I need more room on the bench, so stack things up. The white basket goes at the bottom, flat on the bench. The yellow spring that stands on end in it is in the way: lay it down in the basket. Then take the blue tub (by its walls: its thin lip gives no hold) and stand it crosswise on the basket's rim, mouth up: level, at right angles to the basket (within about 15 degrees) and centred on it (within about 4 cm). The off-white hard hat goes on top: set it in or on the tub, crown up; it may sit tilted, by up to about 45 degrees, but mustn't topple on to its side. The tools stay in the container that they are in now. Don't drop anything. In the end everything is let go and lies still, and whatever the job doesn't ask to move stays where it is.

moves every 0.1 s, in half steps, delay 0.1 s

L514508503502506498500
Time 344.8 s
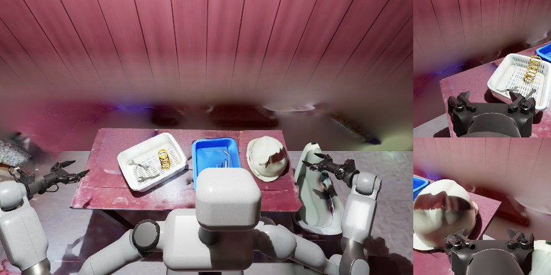C558 R642765389459558570586498552090e638743254 L364731353536560572588503453090e378721232

L527516508506510494500
L549528516509516491500
L563538519511520489500e502482494
L580548528511526487495e496476504
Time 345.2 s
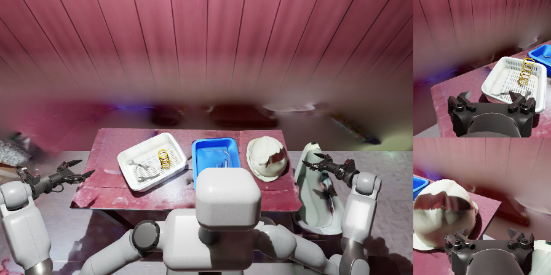C558 R642765389459558570586498552090e638743254 L373735357548551571582502443090e378722233

L590562531507530485495
L601562540509534485495
L603560542509534485500
L605560544507534487500
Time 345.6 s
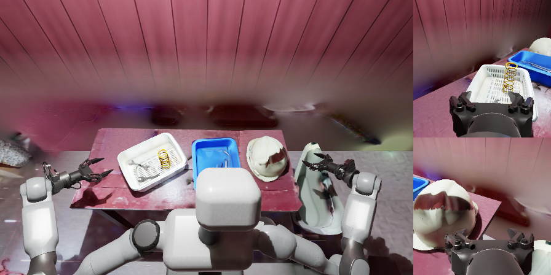C558 R642765389459558570586498552090e638743254 L392747364568540561567499426084e374721239

L603560546507534489500
L601558546505534488500
L599558546505532488500
L597556544505532492500
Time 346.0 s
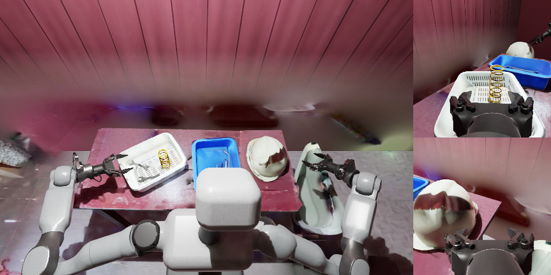C558 R642765389459558570586498552090e638743254 L411757372583532546549499413084e369720254

L593554539502532494500
L577542536502528496500
L564538529502524498500
L545528520502518498500
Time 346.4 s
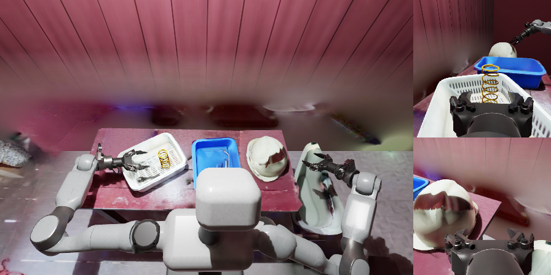C558 R642765389459558570586498552090e638743254 L431767381593527527527501404084e365719276

L535522513500514500500
L515512507500506500500
L504504502
hold
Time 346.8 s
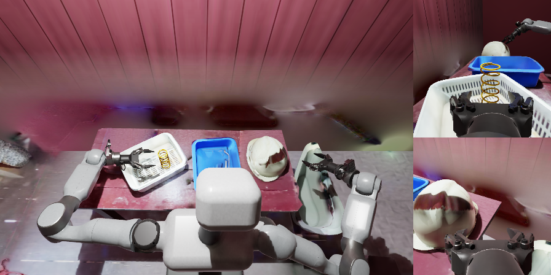C558 R642765389459558570586498552090e638743254 L435769383594527521521502402084e365719285

hold
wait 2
L512504501
L524506504
L542510505
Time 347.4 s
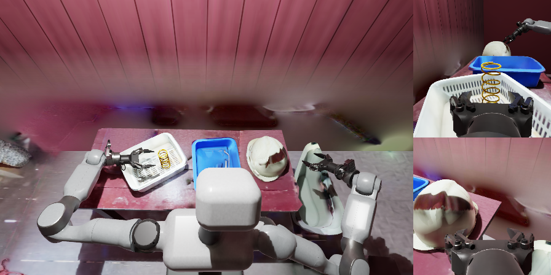C558 R642765389459558570586498552090e638743254 L437770383594526522522502402084e365719285

L552512506
L554514504
L550512504
L540510501498502502460
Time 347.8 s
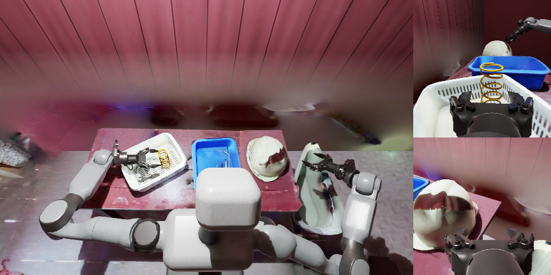C558 R642765389459558570586498552090e638743254 L445772385594526522522502402084e366719288

L530508500498502502460
L516504501500502500464
L508502499500502500483
L502502500500500500488
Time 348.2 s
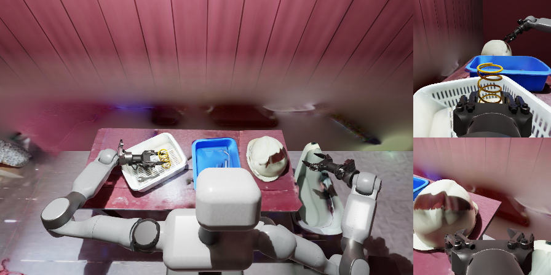C558 R642765389459558570586498552090e638743254 L450773385594527521521501402050e366720290

L502502500500500500488
L502502500500500500488
L502490500
L502478500500502502490
L500476498499506514490
L498480500498510524490
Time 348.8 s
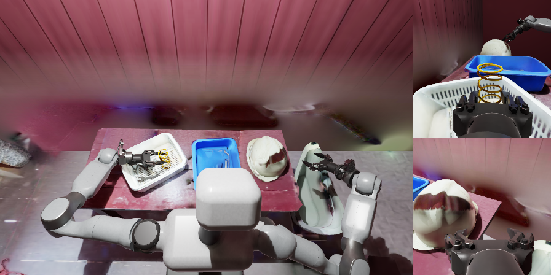C558 R642765389459558570586498552090e638743254 L450772385593530519520500402050e366719290

L498480500497516532490
L500484502499520540490
L500482506501520542490
L496488504501522544490
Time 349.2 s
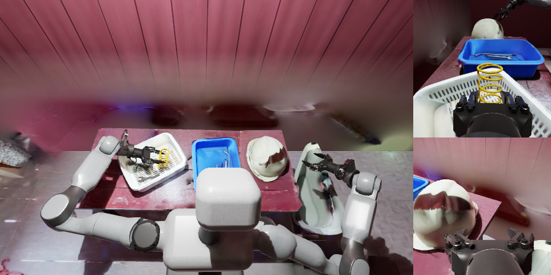C558 R642765389459558570586498552090e638743254 L448771384582557506507500400050e367716296

L496494502503522544490
L498496504505522544490
L496502500505522544490
L498508500507522545490
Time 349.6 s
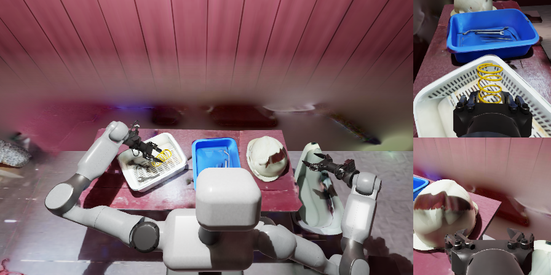C558 R642765389459558570586498552090e638743254 L446772384558581496491501400050e370710306

L496514498509522545490e523448544
L498518498509522545490e527440542
L494524500511522545490
L492528499513522545490
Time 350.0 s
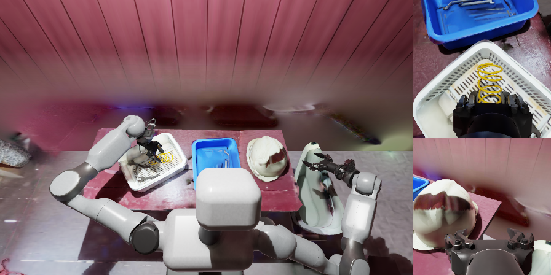C558 R642765389459558570586498552090e638743254 L444776384531595494477502403050e375702315

L494530498515522545490
L496532496515524543490e539438537
L496534496515522539490e545432536
L490534499517520539490
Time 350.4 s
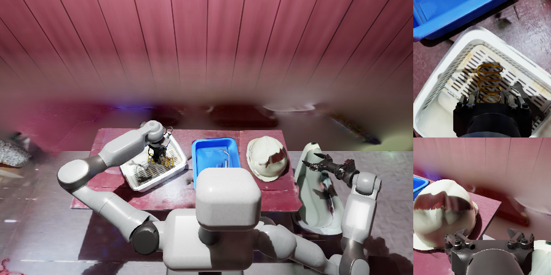C558 R642765389459558570586498552090e638743254 L441784385496600504461502408050e383692324

L494530500515518533490
L500526496512516527490
L500522498507508515490e534464521
L502524496502504506490e527468512
